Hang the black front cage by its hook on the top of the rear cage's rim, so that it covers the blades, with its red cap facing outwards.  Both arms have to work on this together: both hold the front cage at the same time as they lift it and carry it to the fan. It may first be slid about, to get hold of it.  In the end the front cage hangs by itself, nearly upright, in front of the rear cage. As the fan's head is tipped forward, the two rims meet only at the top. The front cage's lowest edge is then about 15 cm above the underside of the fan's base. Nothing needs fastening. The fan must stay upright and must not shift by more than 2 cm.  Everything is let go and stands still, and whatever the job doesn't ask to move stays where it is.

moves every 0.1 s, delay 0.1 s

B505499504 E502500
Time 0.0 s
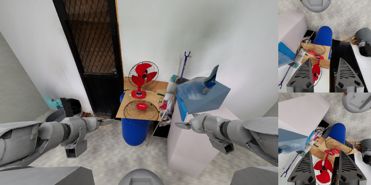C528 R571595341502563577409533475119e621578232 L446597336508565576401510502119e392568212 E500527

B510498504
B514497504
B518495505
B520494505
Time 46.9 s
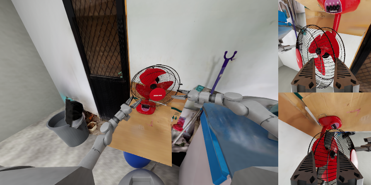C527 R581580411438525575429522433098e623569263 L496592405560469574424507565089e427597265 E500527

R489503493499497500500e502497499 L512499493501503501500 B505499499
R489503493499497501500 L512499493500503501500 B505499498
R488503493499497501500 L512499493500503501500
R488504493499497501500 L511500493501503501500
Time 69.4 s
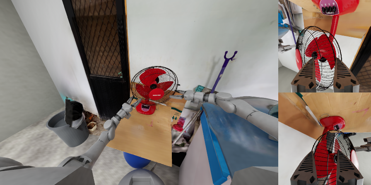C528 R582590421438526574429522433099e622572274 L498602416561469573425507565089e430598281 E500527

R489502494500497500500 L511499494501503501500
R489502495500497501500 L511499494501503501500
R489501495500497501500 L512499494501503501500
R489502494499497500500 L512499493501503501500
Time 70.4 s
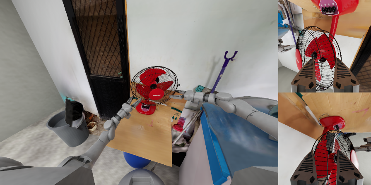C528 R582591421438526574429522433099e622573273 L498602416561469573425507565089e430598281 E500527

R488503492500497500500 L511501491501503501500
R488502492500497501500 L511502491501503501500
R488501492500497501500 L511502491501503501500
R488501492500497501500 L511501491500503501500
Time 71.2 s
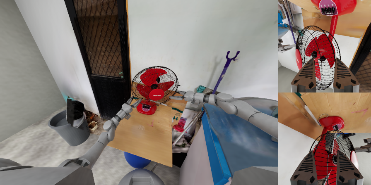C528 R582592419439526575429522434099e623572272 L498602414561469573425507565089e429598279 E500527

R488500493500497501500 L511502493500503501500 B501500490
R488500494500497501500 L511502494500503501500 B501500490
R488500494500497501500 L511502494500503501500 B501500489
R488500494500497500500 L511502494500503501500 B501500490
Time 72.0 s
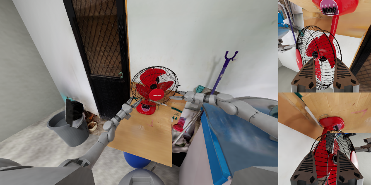C528 R581592419438526575429522434099e623572271 L497602414561469573424507565089e429599279 E500527

R488500495500497501500 L510501494500503501500 B501500492
R487500494500496501500 L510502494500503501500 B501500490
R488500494500496500500 L510502494500503501500 B501500492
R488501494500497500500 L511501494500503501500 B501500494
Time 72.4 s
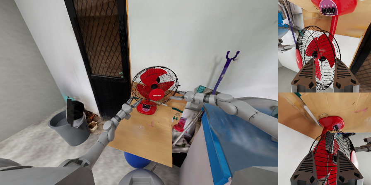C528 R582591419438525575428522434099e623572271 L498602414561469573425507566089e429599279 E500527

R488502494500497500500 L511501493500503501500 B501500494
R488502494500497500500 L510501493501503501500 B501500491
R488502494500497500500 L510501494501503501500 B501500489
R488502494499497500500 L511500494501503501500 B501500487
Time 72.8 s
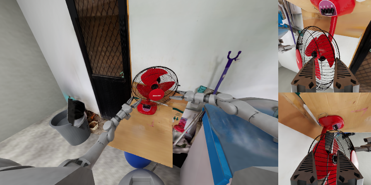C528 R581591419438525575429522434099e623572271 L498603414561469573425507566089e429599279 E500527

R489502494499497500500 L511500494500503501500 B501500490
R489502495499497501500 L511499494500503501500 B501500493
R489502495500497501500 L511500494
R489502494500497501500 L511501493501503501500
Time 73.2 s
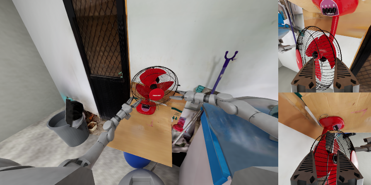C528 R581591419438526574429522433099e623572271 L497603414561469573425507565089e429598279 E500527

R488502494500497500500 L511501493501503501500 B501500494
R489503494499497500500 L511500494 B501500493
R489502494499497500500 L511499494501503501500
R489502494499497500500 L511499494501503501500
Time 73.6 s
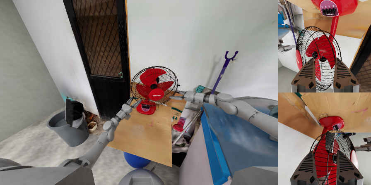C528 R581591419438525575429522433099e623572271 L498603414561470573425507566089e429598279 E500527

R489502495500497500500 L511499493
R489502495 L511499493
R489502495 L511499494
R489502495499497500500 L511499494
R489502495499497500500 L511499493
R489502494 L511499493
R490503494 L511499493
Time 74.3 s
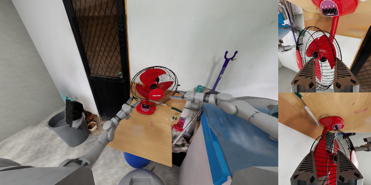C528 R581591419438526574429522433099e623572271 L498603414561470573425507566089e429598279 E500527

R490503494 L511499493
R489503494 L511499493
R495502497500497501522 L507499496501503500531
R501501499500497501522 L503500499501503500531
R507499503500499500513 L497500503500501500516
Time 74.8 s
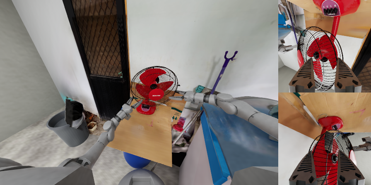C528 R580592418436525573430521431112e623572272 L499604413563470571426506567111e429598280 E500527

R511498500 L490498499
R511500494 L487498492
R510501493 L489501492
R507502491 L493502490
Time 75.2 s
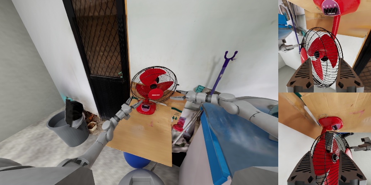C528 R583591417436525572431521431119e623572272 L497603412564469571427505568119e428598278 E500527

R505500488 L495500488
R504500485 L495501485
R504502484 L495501485
R504503485 L495501485
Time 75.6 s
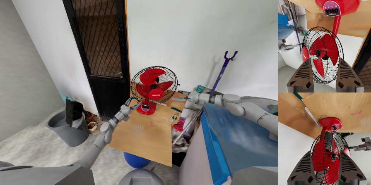C528 R585590412436525572431521431119e626570267 L497602407563469571427505568119e426600273 E500527

R504503486 L495501486
R503502488 L496502487
R502503489e501503489 L496502489
R502498490e500504490 L496497490
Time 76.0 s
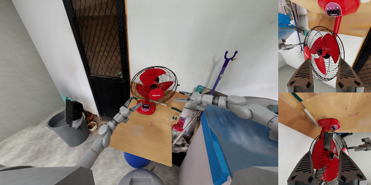C528 R587588408436525573431522431119e628567262 L496602402563469571427505568119e424601267 E500527

R501502488 L496492491
R501499489 L496490490
R502494490 L496491490
R503493490e500501490 L496491490
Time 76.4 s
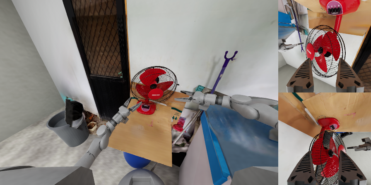C528 R587585404436525573431522431119e629566258 L496598398563469571427505568119e421601262 E500527

R503494490e498506491 L497491490
R500506492 L497495494e491497494
R499509496 L497500498e494497499
R500505499 L497500499
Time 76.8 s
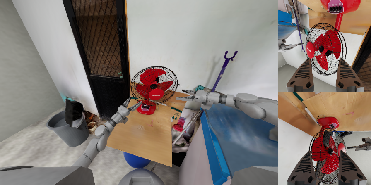C528 R588582401436525573431521431119e629566256 L495595395563470571427506568119e418600259 E500527

R501503499 L497498500
R501503499 L497498500
R500503500 L497498500
L498498500
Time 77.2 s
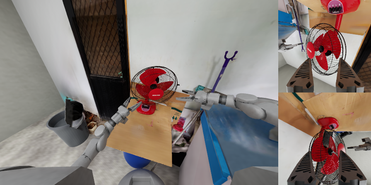C528 R588583401436525573431521431119e629566255 L495595395563470571427506568119e418600259 E500527

hold
hold
hold
hold
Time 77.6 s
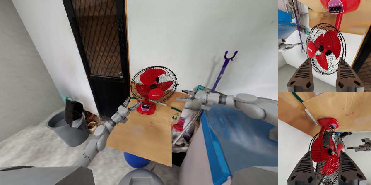C528 R588583401436525572431521431119e629566255 L495595395563469571427506568119e418600259 E500527

hold
hold
hold
hold
